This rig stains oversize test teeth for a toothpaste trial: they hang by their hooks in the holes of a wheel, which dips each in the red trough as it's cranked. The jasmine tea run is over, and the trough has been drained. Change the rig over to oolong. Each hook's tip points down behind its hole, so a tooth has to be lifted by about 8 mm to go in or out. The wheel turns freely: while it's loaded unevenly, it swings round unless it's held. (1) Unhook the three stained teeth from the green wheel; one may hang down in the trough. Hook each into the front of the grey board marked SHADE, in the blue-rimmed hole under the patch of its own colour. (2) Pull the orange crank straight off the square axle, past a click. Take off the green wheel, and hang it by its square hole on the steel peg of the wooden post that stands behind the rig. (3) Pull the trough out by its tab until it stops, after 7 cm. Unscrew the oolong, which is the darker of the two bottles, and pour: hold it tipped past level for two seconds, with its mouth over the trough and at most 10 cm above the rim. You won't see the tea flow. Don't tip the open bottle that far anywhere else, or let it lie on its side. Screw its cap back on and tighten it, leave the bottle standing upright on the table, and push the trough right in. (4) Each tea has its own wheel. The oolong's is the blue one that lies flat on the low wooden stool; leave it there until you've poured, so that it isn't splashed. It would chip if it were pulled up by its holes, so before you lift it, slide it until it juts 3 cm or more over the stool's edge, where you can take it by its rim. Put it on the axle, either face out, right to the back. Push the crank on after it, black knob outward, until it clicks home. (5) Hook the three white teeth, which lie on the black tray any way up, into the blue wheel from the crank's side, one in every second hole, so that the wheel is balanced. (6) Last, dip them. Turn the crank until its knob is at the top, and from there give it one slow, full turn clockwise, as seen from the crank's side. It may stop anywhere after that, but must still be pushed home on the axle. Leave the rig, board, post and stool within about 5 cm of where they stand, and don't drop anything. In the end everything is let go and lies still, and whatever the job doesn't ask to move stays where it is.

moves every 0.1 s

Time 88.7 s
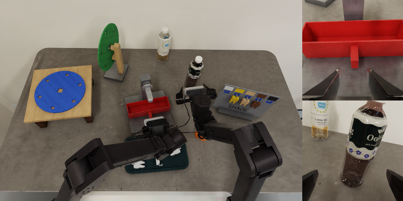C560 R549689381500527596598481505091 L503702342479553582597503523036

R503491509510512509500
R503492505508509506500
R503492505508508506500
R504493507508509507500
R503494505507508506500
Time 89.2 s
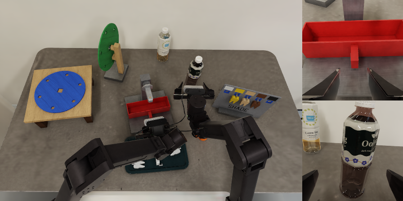C560 R549688384510518598599490492091 L503702342479553582597503523036

R503494504507508506500
R503494506508510507500
R503495504507508505500
R503496501504505503500
R503496499503503502500
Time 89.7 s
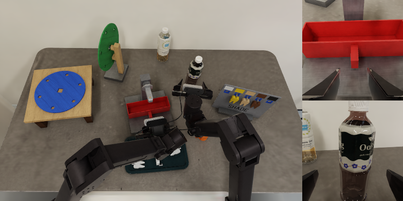C560 R549687386517512598599498483091 L503702342479553582597503523036

R503497499502502501500
R503497499502502501500
R503498499502502501500
R502498499
hold
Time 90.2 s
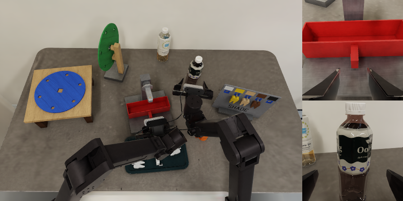C560 R550686386518510598598499482091 L503702342479553582597503523036

hold
hold
hold
R504501512 L498504507500500499500
R508501525500501499500 L496508516
R510502531 L496511519501500498500
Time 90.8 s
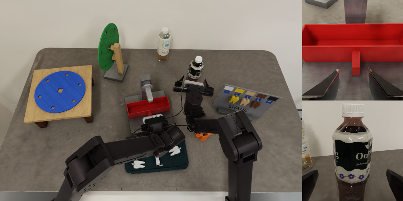C560 R552686392521509597598500479091 L501703346478552582597501525036

R508503528 L499511514
R503503520 L501507509
R502503516 L502506506
R502503515499500498500 L501506506
R503503514 L501506506
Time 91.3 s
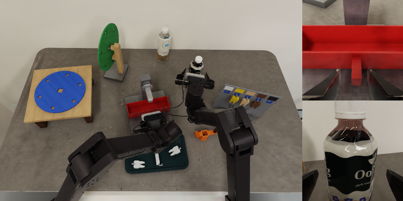C560 R554687401521509597598499479091 L500706350479552583597501525036

R502502510 L502505505
R502502509 L503504503
R501502509 L503503503
R501503509 L503503503
R502502509 L502503504
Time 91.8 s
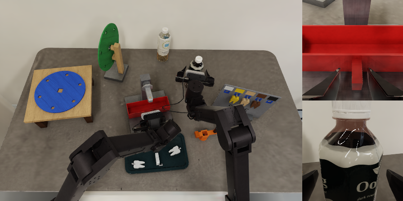C560 R555687405522509597598499478091 L500708352479552583597501525036

R501502509 L502503504
R501502506 L503502502
R500502503 L503502501
R500501502 L503501500
L503501500
L503501500
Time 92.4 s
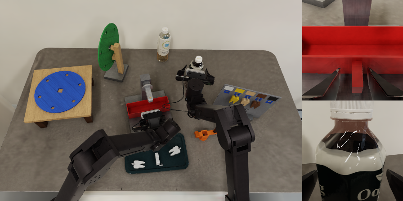C560 R556688407522509597598498478091 L500708353479552583597501524036

L503501500
L502501500
hold
hold
R500500500500500500460 L500500500500500500465
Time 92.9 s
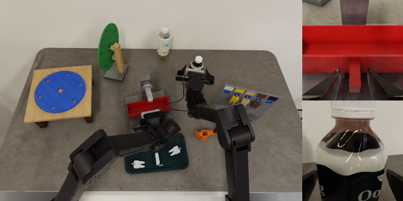C560 R556688407521510597598498479084 L500708353480553583597500523029

R500500500500500500460 L500500500500500500465
R500500500500500500469 L500500500500500500479
R502501499500501500488 L500500499500499500489
R503501499500501500488 L500500499500499500489
R502500499500501501488 L499500500500500500489
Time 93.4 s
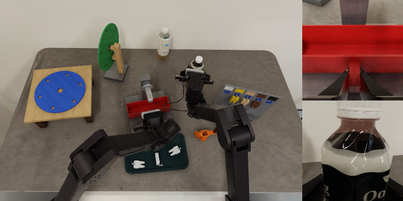C560 R555688407520510598598498481058 L500708353480553582597500523012

R502501499
R502501499
R502500500
R502501500
R501492500 L504500487
R501484500 L508500475
R501485500 L505500479
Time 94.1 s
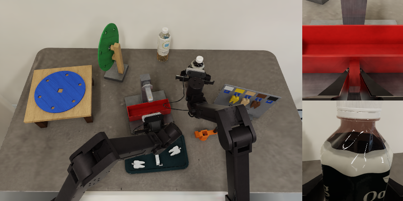C560 R556688407521513597598497480058 L502708348480553583597500523012

R500479501 L504500480
R498474501504499500490 L504500480
R498470502505499500490 L505500479
R497470503507499501490 L503500487
R496466504508499501490 L502500490
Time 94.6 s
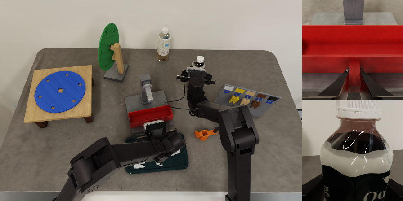C560 R556688406522518596598495479058 L503708341480553583597500523012

R496462504509499502490 L502500490
R496459504509499502490 L502500489
R495458505510498502490 L502500491
R495460505510498502490 L501500493
R495464505510498502490 L501500492
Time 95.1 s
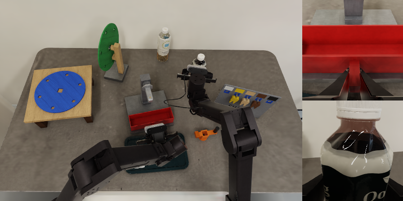C560 R557685406522518596598494479058 L504708338480553583597500523012

R495467505510498502490 L501499491
R494468505510498502490 L501499491
R495467505510498502490 L501500495
R495467505510498502490 L500500497
R495468505510498502490 L500499497
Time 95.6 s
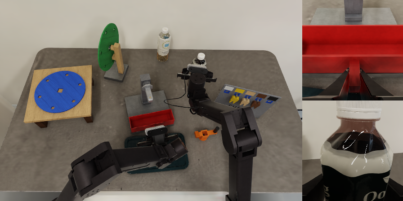C560 R557684406522517596598494479058 L504708336480553583597500523012

R495472504509498502490 L500499497
R496482502506499502490 L500499497
R497493500 L500499497
R498500500 L501499498
L501499498
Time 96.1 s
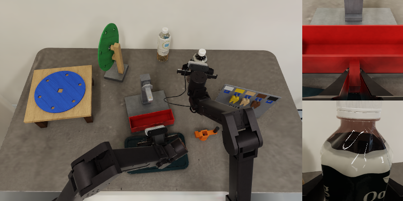C560 R556676407521510597598498479058 L504708336480553583597500524012

L500499498
L500499498
L501499498
L501499498
L500499498
L500499498500500500539
L501499498500500500539
L500499500500500501530
L498499503501500500510
L499499503
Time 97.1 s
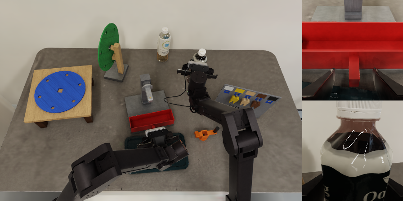C560 R556676407521510597598498479058 L505708334481553583597499523050

L499499502
hold
hold
L502491489499501500500
L505481478498502500500
